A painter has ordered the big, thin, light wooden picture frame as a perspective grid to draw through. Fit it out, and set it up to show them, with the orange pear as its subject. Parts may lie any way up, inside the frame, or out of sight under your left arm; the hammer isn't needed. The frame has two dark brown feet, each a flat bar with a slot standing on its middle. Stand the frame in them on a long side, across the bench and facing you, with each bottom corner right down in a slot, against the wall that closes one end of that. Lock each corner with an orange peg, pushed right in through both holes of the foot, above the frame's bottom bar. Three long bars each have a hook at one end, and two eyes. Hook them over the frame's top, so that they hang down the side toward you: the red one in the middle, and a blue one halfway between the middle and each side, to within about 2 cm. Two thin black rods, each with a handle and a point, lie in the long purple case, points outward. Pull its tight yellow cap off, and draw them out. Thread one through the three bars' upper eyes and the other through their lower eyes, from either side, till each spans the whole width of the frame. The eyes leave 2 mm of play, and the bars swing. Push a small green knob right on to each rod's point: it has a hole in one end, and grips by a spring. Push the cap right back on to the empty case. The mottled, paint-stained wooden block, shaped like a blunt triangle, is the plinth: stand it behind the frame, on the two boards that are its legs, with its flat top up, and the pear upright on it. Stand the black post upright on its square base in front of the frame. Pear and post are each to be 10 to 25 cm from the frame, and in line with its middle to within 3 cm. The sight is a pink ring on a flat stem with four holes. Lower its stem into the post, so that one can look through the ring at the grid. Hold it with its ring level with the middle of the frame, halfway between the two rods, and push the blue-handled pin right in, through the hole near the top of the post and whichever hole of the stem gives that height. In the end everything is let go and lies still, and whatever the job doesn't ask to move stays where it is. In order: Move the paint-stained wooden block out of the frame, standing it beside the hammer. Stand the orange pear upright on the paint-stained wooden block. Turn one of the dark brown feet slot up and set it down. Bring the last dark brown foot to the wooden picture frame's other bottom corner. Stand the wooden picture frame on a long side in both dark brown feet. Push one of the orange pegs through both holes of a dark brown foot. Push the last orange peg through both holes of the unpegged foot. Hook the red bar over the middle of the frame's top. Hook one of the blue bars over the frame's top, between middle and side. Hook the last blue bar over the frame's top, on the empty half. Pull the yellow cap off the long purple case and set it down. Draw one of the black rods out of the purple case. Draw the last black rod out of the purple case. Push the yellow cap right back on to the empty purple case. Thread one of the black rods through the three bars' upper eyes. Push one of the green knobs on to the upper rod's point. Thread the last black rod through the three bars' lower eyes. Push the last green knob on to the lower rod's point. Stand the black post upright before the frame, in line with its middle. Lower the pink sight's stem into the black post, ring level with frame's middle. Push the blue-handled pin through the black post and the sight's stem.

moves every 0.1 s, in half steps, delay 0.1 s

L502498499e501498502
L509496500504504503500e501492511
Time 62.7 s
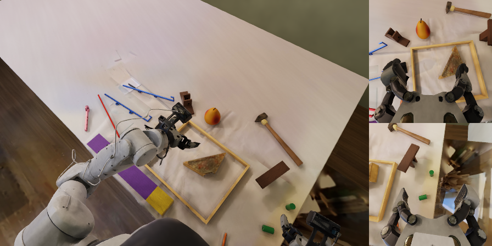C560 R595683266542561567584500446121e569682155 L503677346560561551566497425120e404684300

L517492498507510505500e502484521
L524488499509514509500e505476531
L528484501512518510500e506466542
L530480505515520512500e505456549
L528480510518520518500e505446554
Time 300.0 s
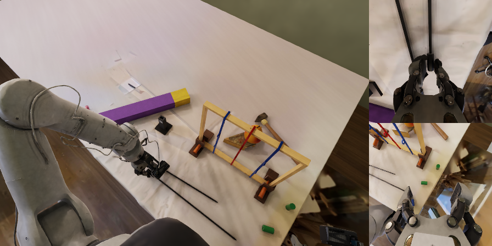C560 R590668256514570570598500481100e576631134 L463718317527594481441500419015e411588314

L500500500500500500485
L499500498500500500485
L499482498
L500464500
L495436521504500498490
L489420540505500497490
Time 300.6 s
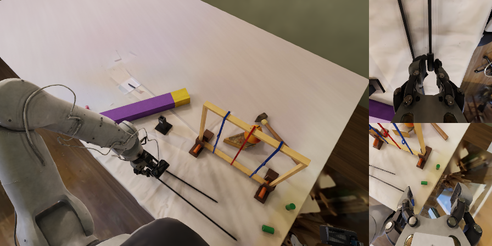C560 R590668256514570570598500481100e576631134 L462713317527594480441500419015e409585311

L478422575511498492490
L469432600515498490490e445488459
L461442611515498490490e445504472
L465446611516498487490
L463450610516496487490
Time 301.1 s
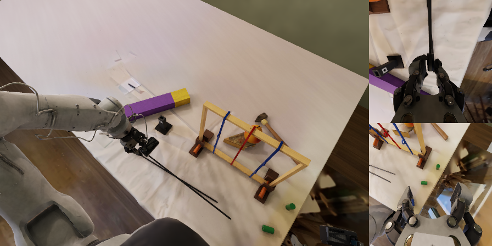C560 R590668256514570570598500481100e576631134 L455696336533594488440511420015e399580301

L461452611515496490490
L459454612515498490490
L461454611514498488490
L461456611514496488490
L459458612515498490490e500520522
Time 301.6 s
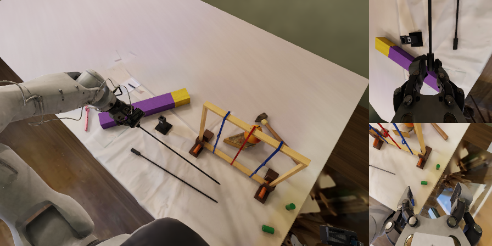C560 R590668256514570570598500481100e576631134 L446684363543590500443527422015e393585302

L463458610515498490490e508524528
L464458612517498489490
L465458611517498489490
L467458610517498489490
L479462599517500489490
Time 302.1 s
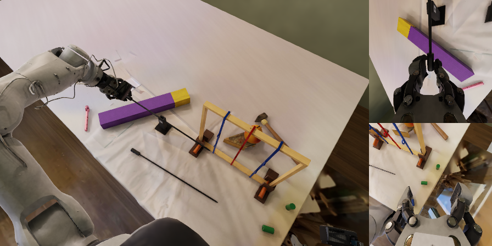C560 R590668256514570570598500481100e576631134 L437673390551585512447543427015e394592308

L487466588517500489490
L515480546510498493490
L540494511
L545498490497502499490
L536496490496502502490
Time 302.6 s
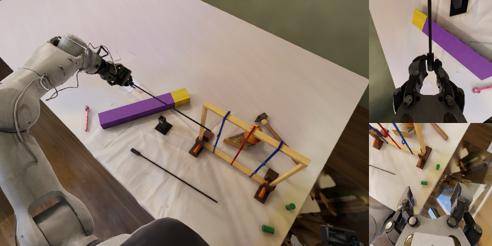C560 R590668256514570570598500481100e576631134 L439668403556580519450552430015e397597314

L515500494
L508500498
L502498499
L500498500
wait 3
R506510508491500500460
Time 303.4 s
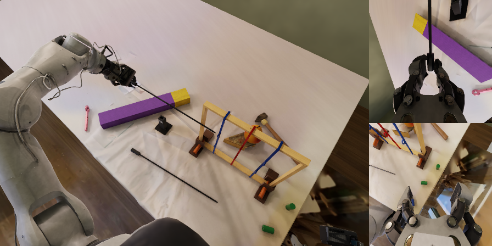C560 R590668256514570570598500481100e576629135 L442668402556581518450550430015e399596314

R511520517484502499460
R521548532468500499460
R530564541459498499469
R541578557455484496481
R546588566456472498491
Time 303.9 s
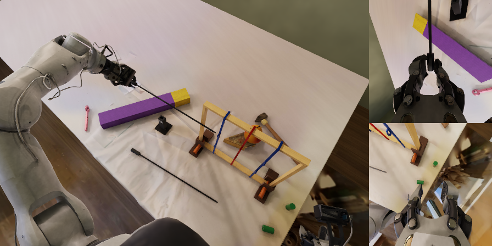C560 R596678265512585551599495485041e579605157 L442667402556581518450550430015e399596314

R548588565464464505500
R542584564474456511500
R532580549485470510500e526558597
R520580535492484506500e521562566
R502570521497492506500
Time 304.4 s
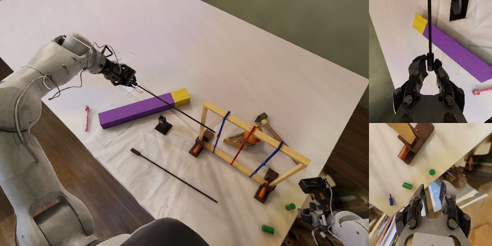C560 R605695278495594535599500514039e584605187 L442667402556581518450550430015e399596314

R498558514
R495540507
R496530505
R499516503
R498508501
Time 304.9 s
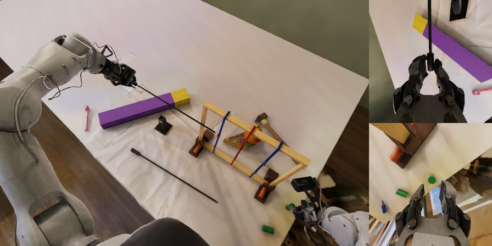C560 R605706281493594534599502516039e586611193 L442667402556581518450550430015e399596314

hold
hold
R497514504
R497528506
R497538506
R497540508
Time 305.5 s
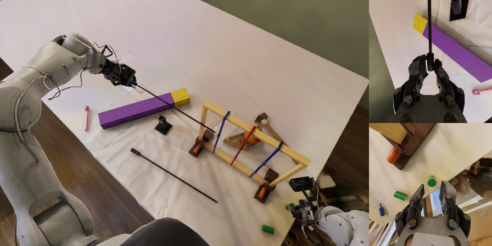C560 R605710282493594534599501516039e586613195 L442667402556581518450550430015e399596314

R497536506
R498532505
R498524505
R499518503
R498508501
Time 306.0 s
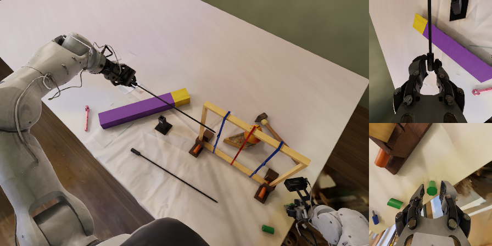C560 R604717283493594534599502516039e586617198 L442667402556581518450550430015e399596314

hold
hold
hold
R498502501502500499462
R498502501502500499462
R499500498500500500475
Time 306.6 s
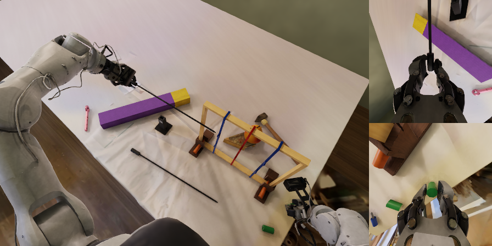C560 R604717283493594534599501516025e586617198 L442667402556581518450550430015e399596314

R499500498500500500477
R500500500500500500477
R500500500500500500477
R500482500
R500462500
R491426496502500508490
R479402491504500516490
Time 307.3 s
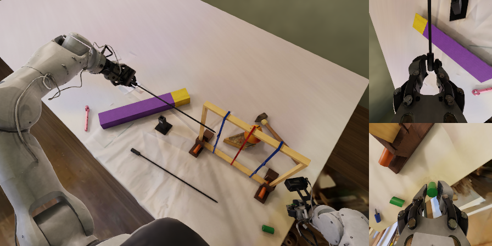C560 R603713282492594533599503517023e586616196 L442667402556581518450550430015e399596314

R452396473506504537490
R425402456507506557490e514506418
R413412451509502561490e516522415
R404416460513498559490
R398424495525482530490
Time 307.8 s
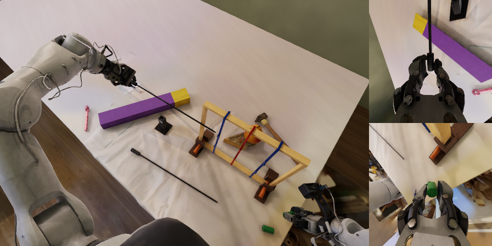C560 R583688272450578538586547517023e588613180 L442667402556581518450550430015e399596314

R396428525538470503490
R395434559547458473490
R410448579552454453490e499496516
R410458587551454442490e499498532
R413470588548456441490
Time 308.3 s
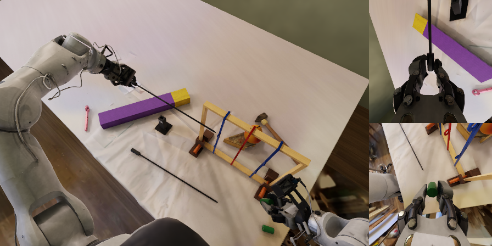C560 R561674287456574551581508559023e587612179 L442667402556581518450550430015e399596314

R410486583544458437490
R411498580540462434490
R405516568533468433490
R405530561529476431490e474488597
R412540544521482437490e467492601
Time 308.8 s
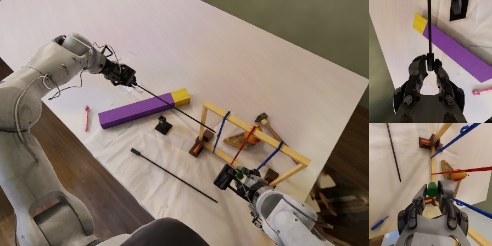C560 R543674306483573566549449570023e583608193 L442667402556581518450550430015e399596314

R417544535515486447490
R436538529513488455490
R448536521510490463490
R465526516507494474490
R472522510504496482490
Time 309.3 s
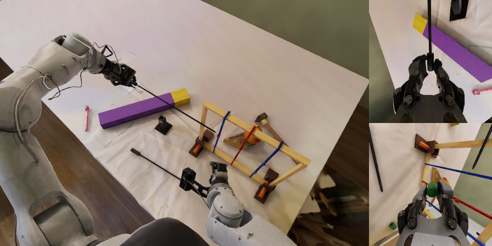C560 R528682314506565575515425564023e573605215 L442667402556581518450550430015e399596314

R489510508502500490490
R496506502
hold
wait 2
L505500497504502498490
L510498493505502497490
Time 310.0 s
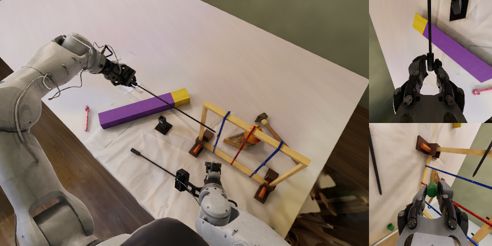C560 R525684315509564576510423564023e569605220 L442667402556581518450551430015e399596314

L512498489502500499490
L511498492496500502490
L511500492
L512500494
L511500492
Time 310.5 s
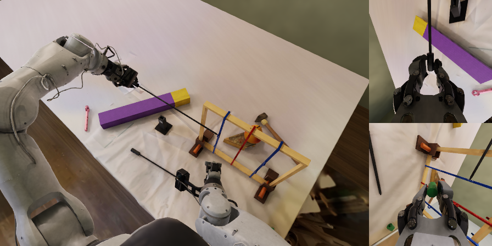C560 R525684315509564576510423564023e569605220 L445667400555581518449550430015e398595313

L510498493
L506498495
L504500498
hold
hold
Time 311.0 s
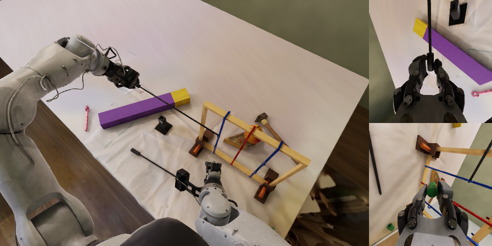C560 R525684315509564576510423564023e569605220 L446667399555581518449550430015e398594312

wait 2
L507500496504500498490
L512500494505500497490
L522500482499500498490
L532500474496500502490
L549498463
L561496457
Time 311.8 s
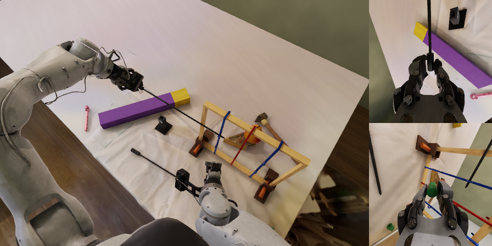C560 R525684315509564576510423564023e569605220 L451668395555581519449551430015e397592311

L556498460
L545498465
L529498478
L519496485
L513498491
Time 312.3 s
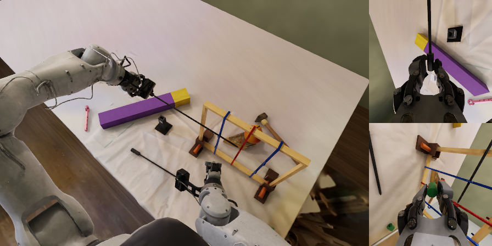C560 R525684315509564576510423564023e569605220 L462668388555581518449550430015e397589308

L513498491
L515496490
L515496490e512488496
L511496494e511490499
hold
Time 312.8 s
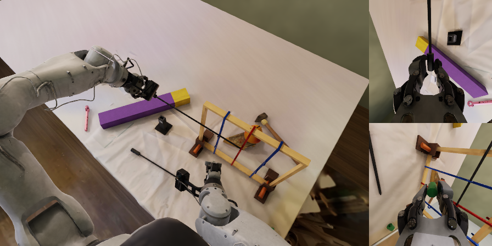C560 R525684315509564576510423564023e569605220 L465667386555581519449551431015e398587307

hold
hold
hold
hold
hold
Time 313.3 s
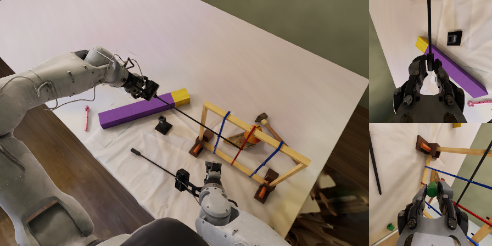C560 R525684315509564576510423564023e569605220 L465667385555581519449551431015e398587307

L505502497502500499490
L510502493505500497490
L521500484502500499490
L530500475496500502490
L548498466
L559498458
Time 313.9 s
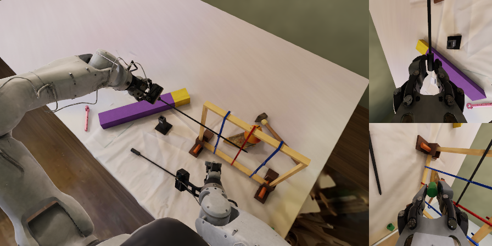C560 R525684315509564576510423564023e569605220 L470668382555581519449551430015e399585306

L554498461
L544498468
L527500479
L519498485
L513498491
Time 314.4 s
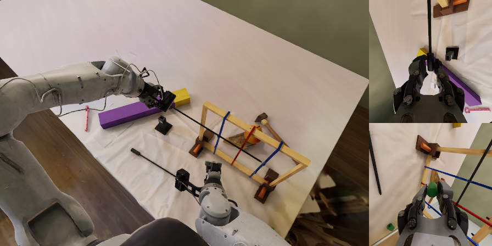C560 R525684315509564576510423564023e569605220 L481668374555581519449550430015e402583305

L514498493e496504502
L513500491e496504502
L515500490
L508498494
L504498498
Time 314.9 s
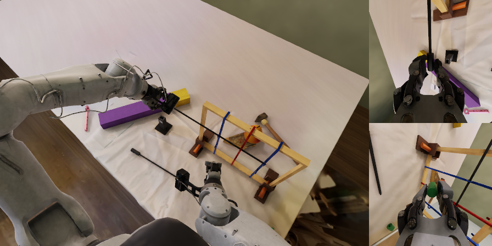C560 R525684315509564576510423564023e570605219 L483668372555581519449551430015e402582305

hold
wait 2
R508494489499502512490 L504496495504500498490
R516486478497504524490 L509496491506500499490
R529472465492510540490 L515498485501500502490
R538462455491514552490 L520500483496500502490
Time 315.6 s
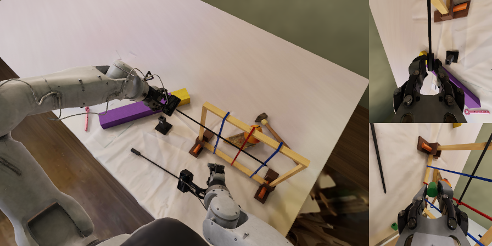C560 R528683312503567574521427565023e574606213 L485667371555581520449552431015e402582304

R544456454492516558490 L529500478
R545456452491516561490 L534502473
R547456451489518562490 L542500469
R547458453491518561490e532552397 L547502464
R552460457491518561490e523556407 L550502462
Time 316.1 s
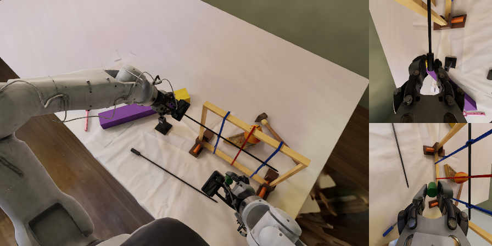C560 R537673299475569568561457566023e587613188 L493667365555581520449551430015e406580304

R556466460490518564490 L549502461
R560468464489518562490 L545500465e519498506
R566474466489518560490 L538502469e516500505
R570480470490518559490 L532502474
R576488472489520560490 L526502480
